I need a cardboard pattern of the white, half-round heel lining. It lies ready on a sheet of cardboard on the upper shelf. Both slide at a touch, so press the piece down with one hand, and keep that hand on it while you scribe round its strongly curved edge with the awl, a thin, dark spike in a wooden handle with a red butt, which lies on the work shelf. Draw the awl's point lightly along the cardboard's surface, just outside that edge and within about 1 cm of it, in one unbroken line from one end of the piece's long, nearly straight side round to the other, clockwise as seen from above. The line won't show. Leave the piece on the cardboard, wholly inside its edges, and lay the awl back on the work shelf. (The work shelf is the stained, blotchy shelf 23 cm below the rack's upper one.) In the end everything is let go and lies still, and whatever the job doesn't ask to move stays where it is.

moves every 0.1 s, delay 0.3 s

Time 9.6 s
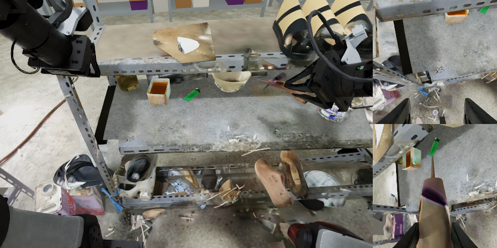C548 R553575346451559564571570490028 L445570354509584554599500485046

R472469522495501517490 L524501518505510495500
R473471526495501516490 L523504519503510495500
R473472529496501516490 L524505520503511496500
R472473533496501517490 L525504521503512496500
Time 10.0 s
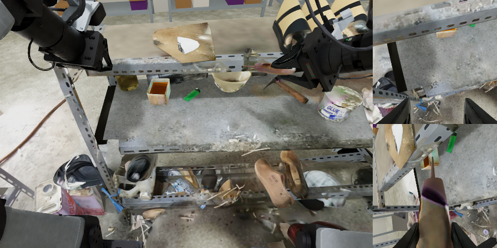C548 R545568352443557560559578482028 L451569360514579560597500477046

R480479521498501513490 L519503513502510497500
R480481521498500512490 L518502513502510496500
R478479526499500512490 L519500517504511496500
R474479534499499513490 L523500521504512496500
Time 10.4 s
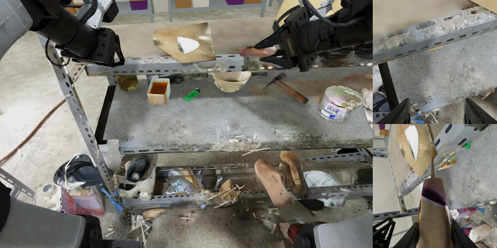C548 R537563362437553557547584473028 L456570366521576561595498470046

R481484523499499511490 L519500515503510497500
R482485524498499511490 L519497515504511496500
R480481528499499512490 L520492518506511496500
R475480535500499513490 L523493522506513495500
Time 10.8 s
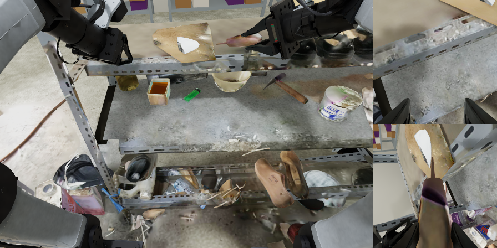C548 R531562372433550555537587467028 L460572371527575561593497463046

R481486523500499510490 L519492517505510496500
R482486523499499510490 L519489517506511496500
R481483528499499511490 L520486519507512495500
R477482535499498513490 L523486523508513495500
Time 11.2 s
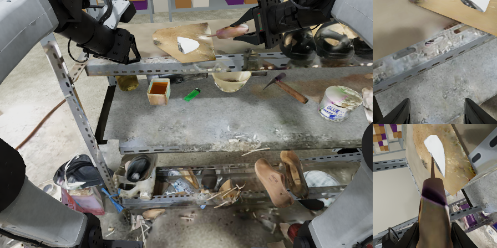C548 R526561382429546554527588461028 L464574377533573560589496456046

R481487523499498510490 L519490516506511496500
R482488523499498511490 L519490515506511495500
R481483527500498512490 L520487518507511495500
R478482535499498513490 L523487522508513495500
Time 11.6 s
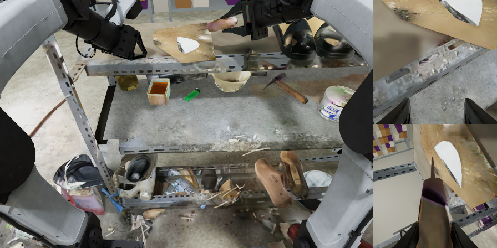C548 R521561393426542553518588456028 L467574382540570559586495448046

R482488523499498510490 L519489516506511496500
R482490524498498511490 L519489515506511495500
R481486527499498512490 L520487517508511495500
R479484534499498514490 L523487521509513494500
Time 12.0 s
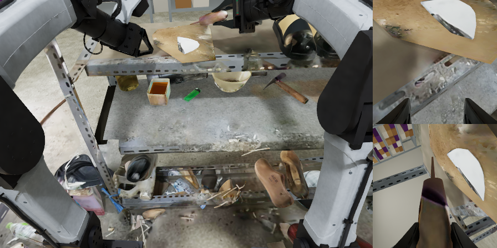C548 R516561403423537553508587452028 L471574388546567558581495442046

R483490522498498511490 L519490515506511495500
R484491521498498510490 L522490517506512495500
R484486520499498510490 L524488520508513495500
R486485518501498509490 L523488519508513495500
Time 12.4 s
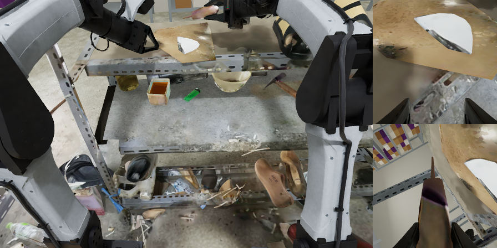C548 R512561414420530552498585447028 L475574393552563557576495436046

R486494502497497505490 L520490514507512495500
R487498490495497502490 L517489511506510496500
R487495485496497500490 L516487510507509496500
R490491487 L514488507506508496500
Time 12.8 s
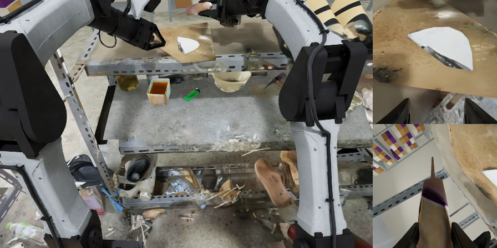C548 R508561422419526552490582443028 L479575399559560555571495429046

R493489488501498499490 L512489504504506497500
R495489488501499499490 L510489503504505497500
R495488487501499499490 L509489502504505497500
R495487486501499499490 L508490502503504498500
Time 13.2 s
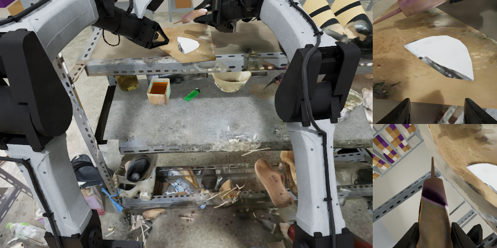C548 R505565420418531548490576435028 L481574402562557553567496426046

R496482485502499499490 L508491502503504498500
R496479484503499499490 L507491502503504498500
R497476486505499499490 L507492502503504498500
R498476488506499499490 L507492502503504498500
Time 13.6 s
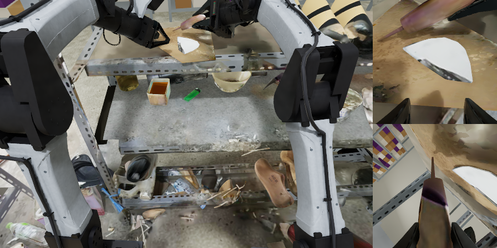C548 R504569418418535546491571430028 L482574402563556553566496425046

R498478490506499500490 L507492502503504498500
R499478491507499500490 L507492502503504498500
R499477491507499500490 L507492502502504497500
R499477492507499500490 L507492502502504497500
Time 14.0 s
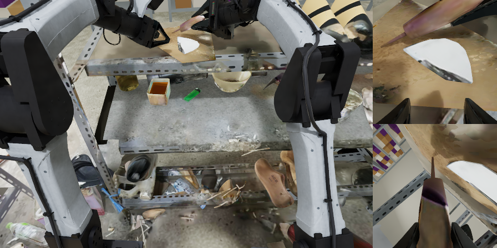C548 R503569417418536545492570429028 L482574402563556553566497425046

R499477492507499500490 L507492502503503498500
R499477492507499500490 L507492501503503498500
R499477492507499500490 L506492501502503498500
R499477492507499500490 L506492501502503498500
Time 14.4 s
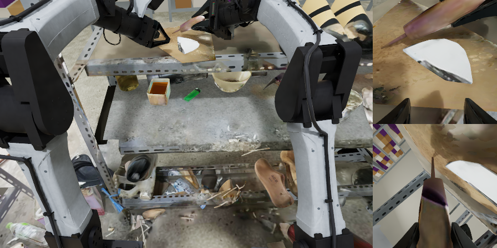C548 R503569416418536545492570429028 L482574402563556553566497425046

R499477492507499500490 L506492501503503498500
R499479493506499500490 L506491501503503498500
R499486495505499500490 L506492501502503498500
R499495498 L506492501502503498500
L506492501503503498500
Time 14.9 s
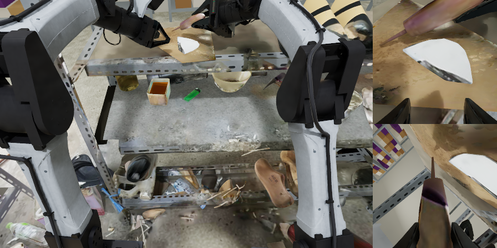C548 R503565415418535546491571431028 L482574402564556553566497425046

R499503501 L506492501503503498500
R499502501 L506492501502503498500
L506492501502503498500
L506491501503503498500
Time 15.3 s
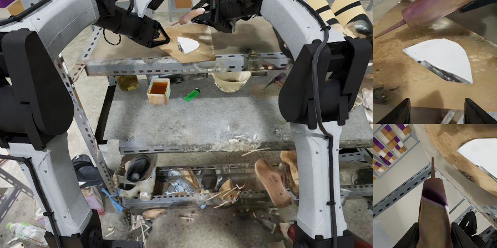C548 R503563414418533547491573432028 L482574402564556553566497425046

L506492501503503498500
L506492501502503498500
L506492501502503498500
L506491501503503498500
L506491501503503498500
R500502500499500499490 L510494504503503498476
R501503498498501499490 L514497507503503498476
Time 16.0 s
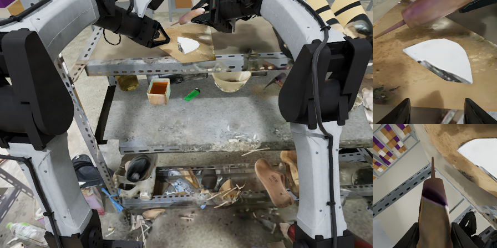C548 R503563414418533547492574433028 L482574402564556553566497425046

R501503497498502498490 L519501510503503498488
R502503496497502498490 L521506513502503498500
R502503494497503498490 L521508514
R503500494498502498490 L519507513
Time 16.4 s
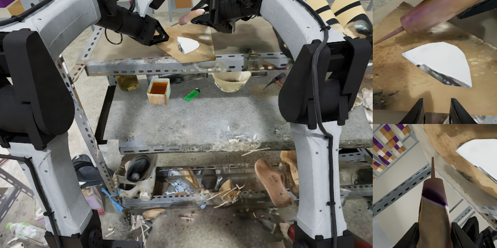C548 R503563414418534547492574433028 L484573403564555553565498424023

R503497494 L515502511
R502495495499502499490 L512498510
R502496495 L511496510
R502497495 L511496510
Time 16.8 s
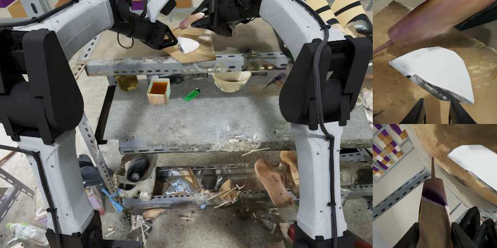C548 R503565413420537547493572431028 L490578406566555551563497422022

R502499495 L511497509503501499500
R502498495 L510497509
R502498496 L510496508
R502496496 L510496508
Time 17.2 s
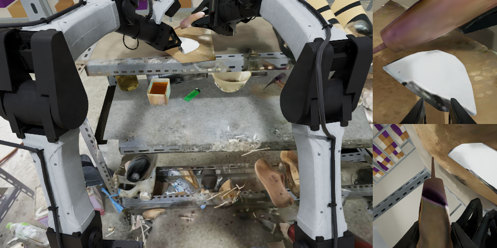C548 R503565413420537548493572431028 L492580407566555552563497423022

R502496496 L508494507
R502495497 L506493507
R502495497 L505492506
R502495498 L505492506
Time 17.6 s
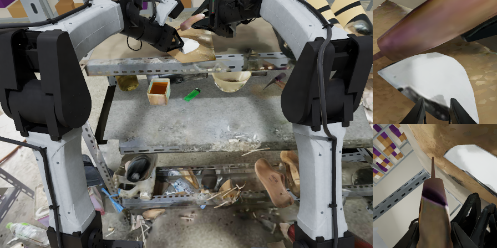C548 R503566412421538547493571430028 L494581408566555551563498422022

R502494498 L505493505
R502494498 L505493505
R502494498 L505493505
R502494498 L505493505
R502494498 L505493505
R502494498 L505493505
R502495498 L505493505
R502495498 L505493505
R501497498 L504495503
L503497502
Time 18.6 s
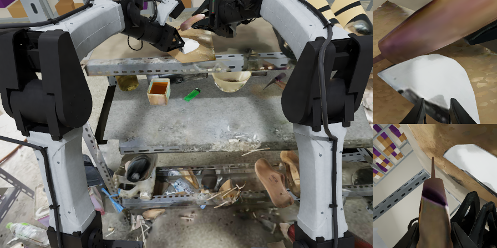C548 R503565412421538547493571430028 L495581409566555552563498422022

R501502500 L501498501
R501502500
R501502500
R501502500
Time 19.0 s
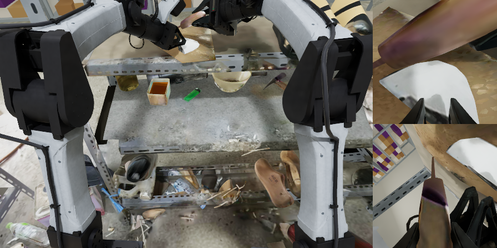C548 R503564412421538548493572431028 L495580410566554553563499422022

R501502500
R501502500
R501502500
R501502500
R501503499498501499490 L503506502499500500500
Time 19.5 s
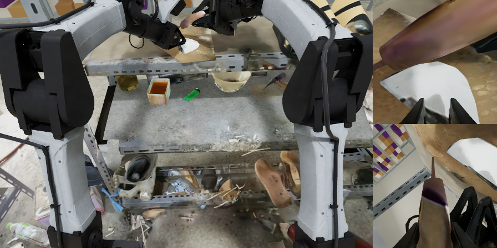C548 R503564412421538548493572431028 L495580410566553553563499422022

R501504498497502499490 L506512504497500500500
R502505497497503498490 L504520502495500501500
R502505496497503498490 L502524500493499502500
R502507496496503498490 L499524497492499503500
R502509496496502498490 L497525495491499504500
R502512496495502498490 L497527494491498504500
R502513496495503498490 L496529494491498504500
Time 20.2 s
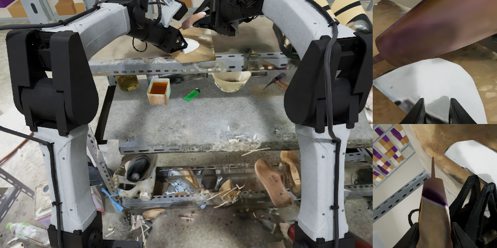C548 R504564411423540549492571430028 L497584411566555551563496422022

R502513497495503498490 L496530494491498504500
R503512498495503498490 L496530494491498504500
R504509499496503498490 L496530494491498504500
R505509500496504497490 L496531494491498504500
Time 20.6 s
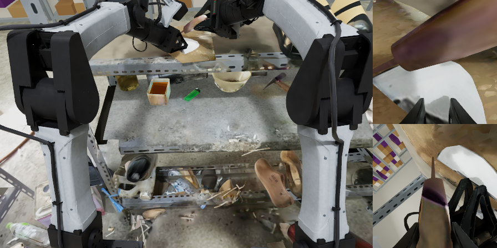C548 R505567410424543550492569428028 L497584411566556550563496422022

R505509499496504497490 L496531494491498504500
R505509499497505497490 L496532494490498504500
R506509498497505496490 L496533493490498504500
R507509498497506496490 L496532494490498504500
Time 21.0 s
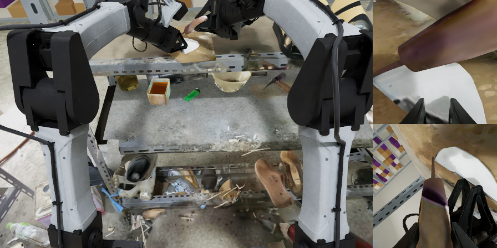C548 R505567409426544550492569428028 L496584411566556550563496422022

R508509497497506496490 L496533494490498504500
R508509497496506496490 L496533494490498504500
R508509497496506496490 L496534494490498505500
R508509496496506496490 L496534494490498505500
